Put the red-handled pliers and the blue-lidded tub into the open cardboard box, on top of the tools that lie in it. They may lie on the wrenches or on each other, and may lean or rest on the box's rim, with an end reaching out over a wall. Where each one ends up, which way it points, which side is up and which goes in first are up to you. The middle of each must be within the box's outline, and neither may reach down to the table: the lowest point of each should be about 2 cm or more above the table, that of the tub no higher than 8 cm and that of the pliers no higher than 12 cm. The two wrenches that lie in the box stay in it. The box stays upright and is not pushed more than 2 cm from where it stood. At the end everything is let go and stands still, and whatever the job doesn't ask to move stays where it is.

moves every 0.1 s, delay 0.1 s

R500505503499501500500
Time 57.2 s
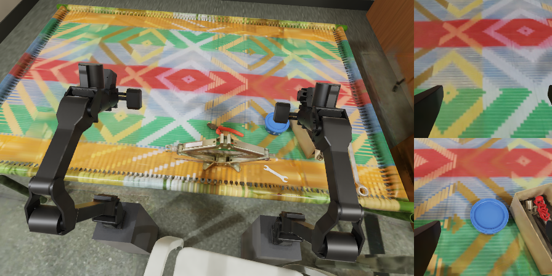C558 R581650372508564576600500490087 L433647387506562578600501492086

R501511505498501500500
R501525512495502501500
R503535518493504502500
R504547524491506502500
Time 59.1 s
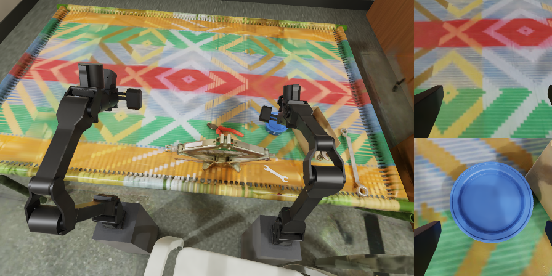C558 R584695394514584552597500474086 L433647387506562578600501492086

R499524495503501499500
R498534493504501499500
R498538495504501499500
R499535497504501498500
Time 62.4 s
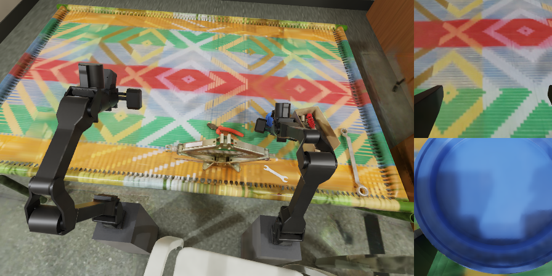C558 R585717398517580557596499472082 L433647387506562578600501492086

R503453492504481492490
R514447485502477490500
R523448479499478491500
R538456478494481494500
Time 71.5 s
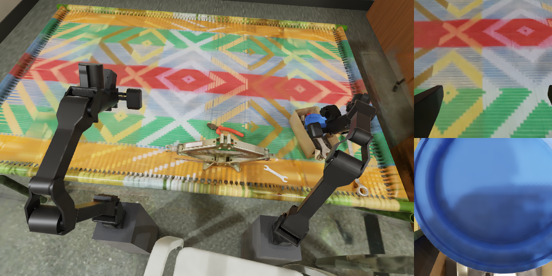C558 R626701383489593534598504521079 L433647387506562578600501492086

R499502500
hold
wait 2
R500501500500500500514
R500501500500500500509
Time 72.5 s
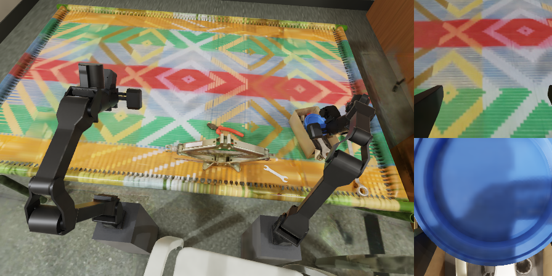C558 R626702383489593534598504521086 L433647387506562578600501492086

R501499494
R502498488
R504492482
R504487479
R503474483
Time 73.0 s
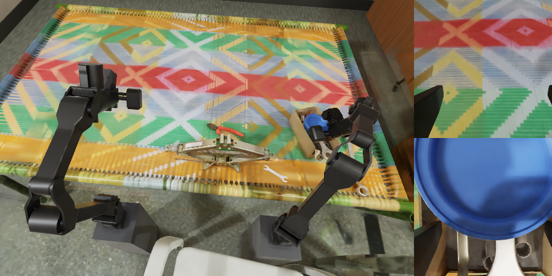C558 R627700378489593534598504521085 L433647387506562578600501492086

R502465489
R501470494
R501479497
R501492498
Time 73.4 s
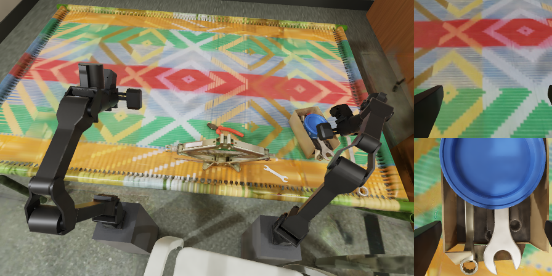C558 R627688374489593534598504521085 L433647387506562578600501492086

R502497499
R501500500
hold
hold
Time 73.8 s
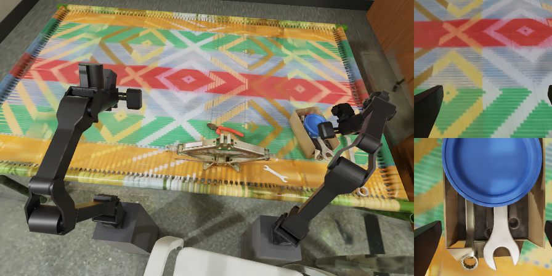C558 R628687374489593534598504521085 L433647387506562578600501492086

hold
R493499502500498499500
R487498504499496499500
R469497508499492498500
R457496511498489496500
R442498515498486495500
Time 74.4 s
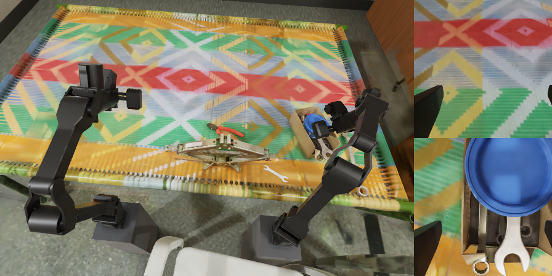C558 R619686376488594532596502529085 L433647387506562578600501492086

R436500518497484496500
R433503518497483496500
R434505518497483496500
R434509517496484497500
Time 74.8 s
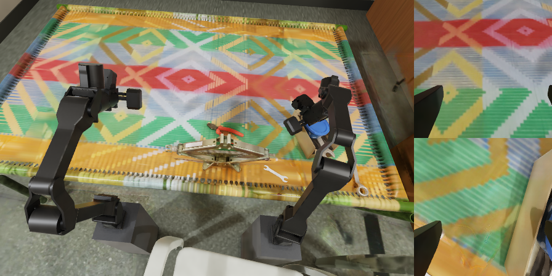C558 R593686382487596526587498550085 L433647387506562578600501492086

R434509518496484498500
R434510518495484499500
R434510518496484499500
R434510518496484499500
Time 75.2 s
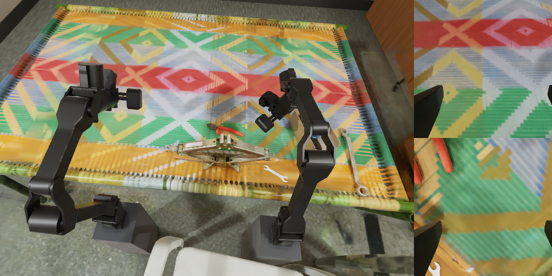C558 R566690389485597517573499569085 L433647387506562578600501492086

R434510517495484500500
R441509516496485501500
R448508515497487501500
R464505510498491501500
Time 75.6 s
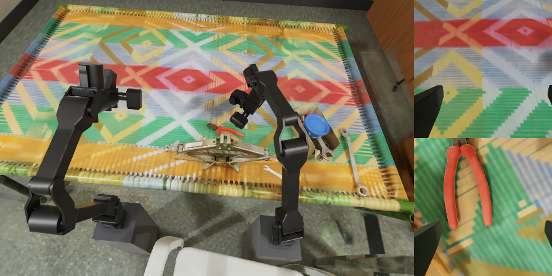C558 R541694395482598508557504582085 L433647387506562578600501492086

R477503506499494500500
R491502503
R498501501
hold
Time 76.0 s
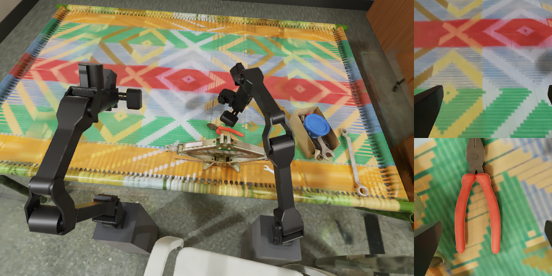C558 R533696397481598505551506586085 L433647387506562578600501492086

hold
hold
hold
R498505499497501502500
R496510497494502504500
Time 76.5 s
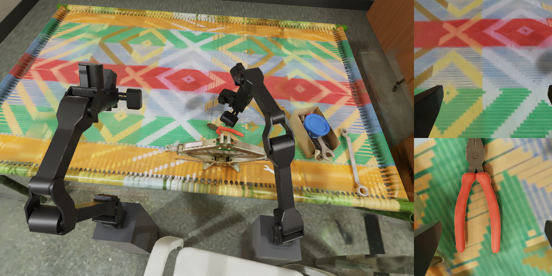C558 R533696397481598504551506586085 L433647387506562578600501492086

R489525495495503505500
R485538493497503505500
R486539496505500500500
R490532499513498495500
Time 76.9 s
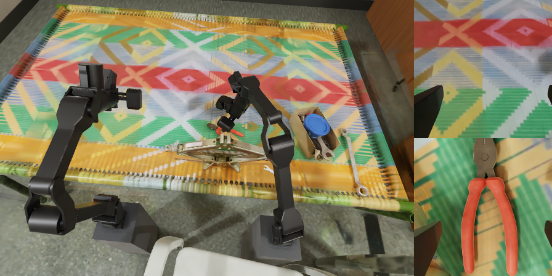C558 R529707394476597500553513584085 L433647387506562578600501492086

R494523502511498496500
R496519502504499499500
R498514501
R498513501
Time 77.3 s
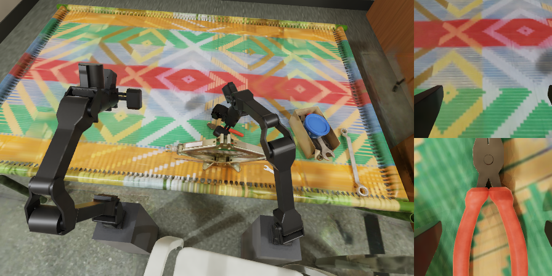C558 R527716395479597511551502586085 L433647387506562578600501492086

R498507501500500500460
R499503500500501500460
R500501500500501500460
R500500500500500499460
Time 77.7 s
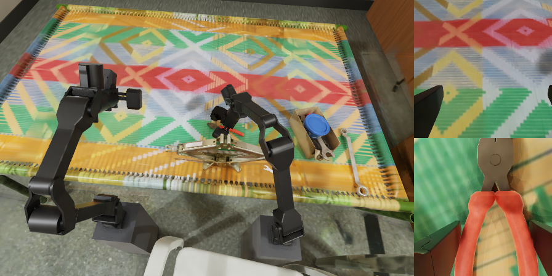C558 R526719395479597510551502586052 L433647387506562578600501492086

R500500500500500500460
R500500500500500500460
R500500500500500500460
hold
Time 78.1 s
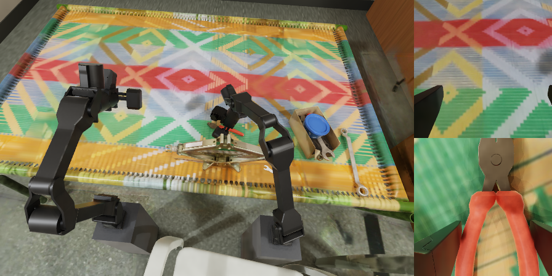C558 R526719395479597511551502586052 L433647387506562578600501492086

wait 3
R502493499
R503487498
R515475502499506498490
R526465506498512495490
R543461508498517494490
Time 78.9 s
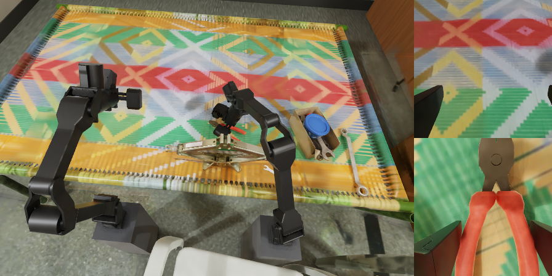C558 R529712395482598510555502584052 L433647387506562578600501492086

R554461507498519494490
R561466505499520495490
R563470503500519496490
R564475499501518498490
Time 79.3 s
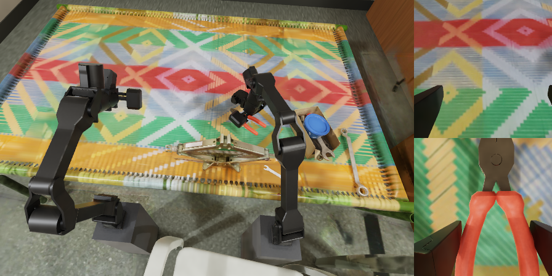C558 R551698398493599511575498566052 L433647387506562578600501492086

R564479497501517499490
R566481495501517500490
R566484493501516501490
R566487492502516503490
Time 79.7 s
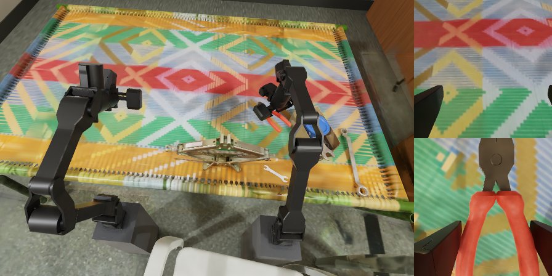C558 R577690398497599513589496546052 L433647387506562578600501492086

R566490491503515505490
R566494489503514507490
R566496488503514507490
R558500488503512508490
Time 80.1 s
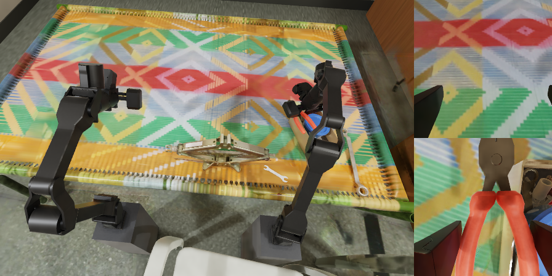C558 R604687395493598518597502526052 L433647387506562578600501492086

R551503489503510508490
R531507493502506505490
R515510497501503503490
R503507500
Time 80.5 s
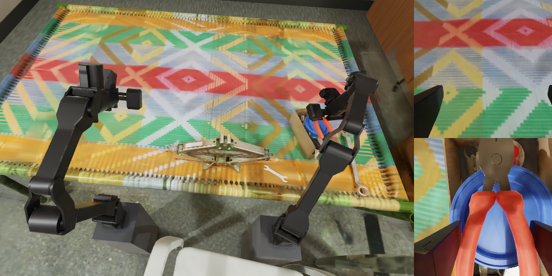C558 R622689391487597521599510514052 L433647387506562578600501492086

R500502500
hold
hold
hold
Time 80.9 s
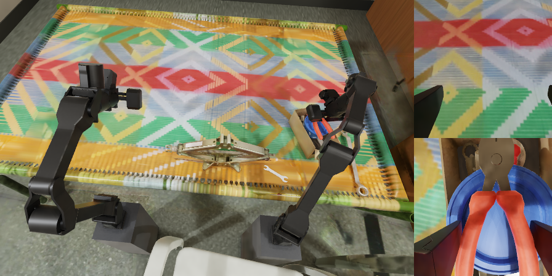C558 R622690391486597522598511513052 L433647387506562578600501492086

R500501500
R500504500
R500504500
R500503500
R500503500
R500504500
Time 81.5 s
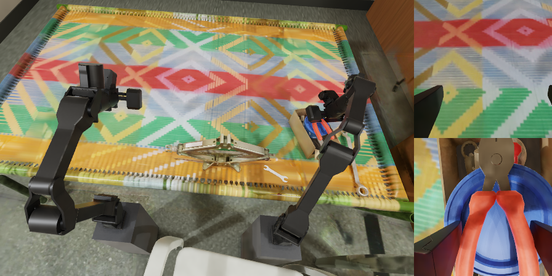C558 R622692391486597522598511513052 L433647387506562578600501492086

R499504501
R500503500
R500504500
R500505500
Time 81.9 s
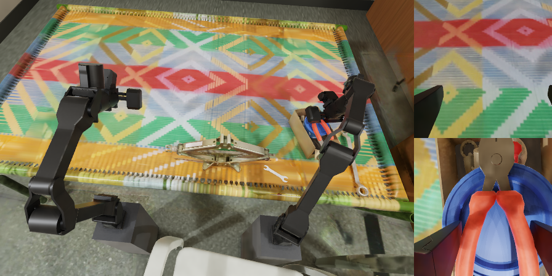C558 R622693391486597522599511514052 L433647387506562578600501492086

R500500500
R500500500
hold
hold
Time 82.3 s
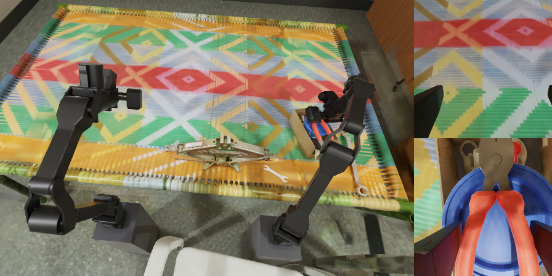C558 R622693391486597522598511513052 L433647387506562578600501492086

hold
R500500500500500500518
R500500500500500500518
R500500500500500500517
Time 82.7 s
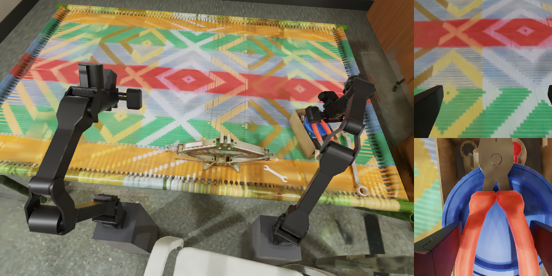C558 R622693391486597522598511513052 L433647387506562578600501492086

hold
R500494499
R500490499
R497479494501500500512
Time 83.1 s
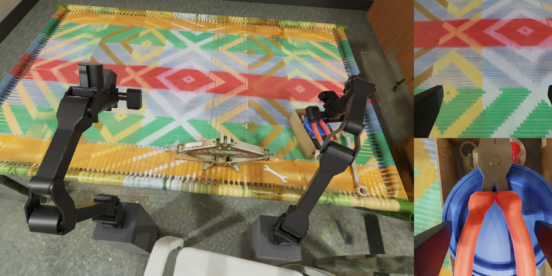C558 R622692391486597522599511513068 L433647387506562578600501492086

R494471487501500499512
R490472480500500500509
R487475476
R490484481500500500505
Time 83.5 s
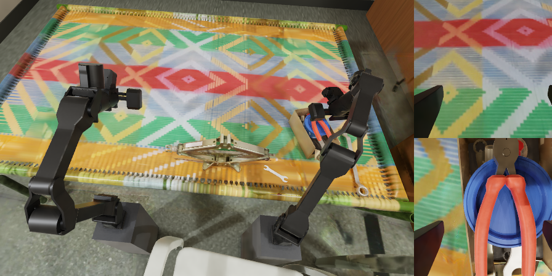C558 R620682386487596523599511513082 L433647387506562578600501492086

R493490488
R497495495
R499499498
hold
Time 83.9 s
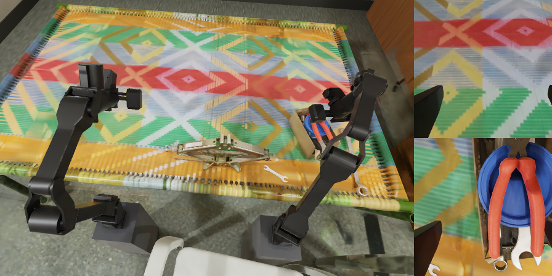C558 R617678381487596523599510513085 L433647387506562578600501492086

hold
hold
hold
hold
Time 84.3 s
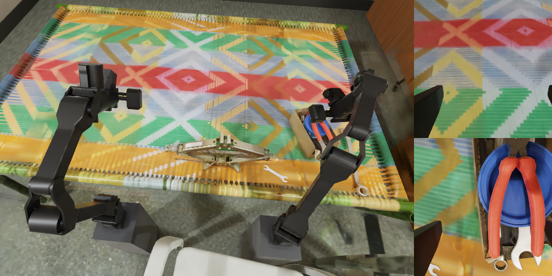C558 R617678381487596523599510513085 L433647387506562578600501492086

hold
hold
hold
hold
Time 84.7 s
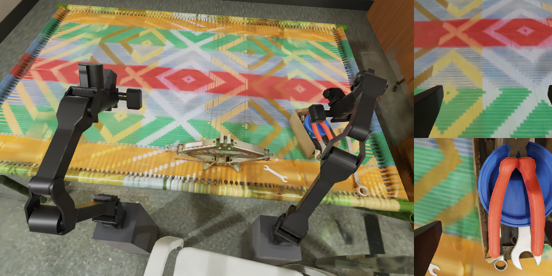C558 R617678381487596523599510513085 L433647387506562578600501492086

hold
hold
hold
hold
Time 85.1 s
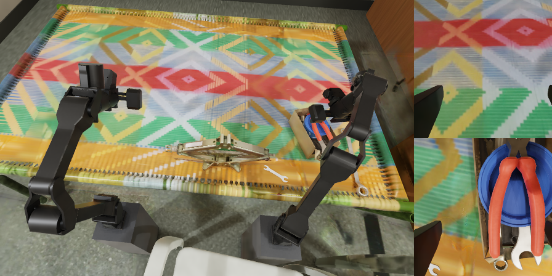C558 R617678381487596523599510513085 L433647387506562578600501492086

hold
hold
hold
hold
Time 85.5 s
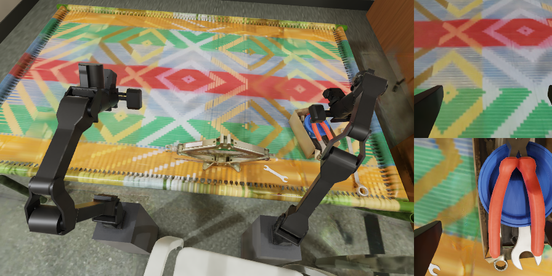C558 R617678381487596523599510513085 L433647387506562578600501492086

done
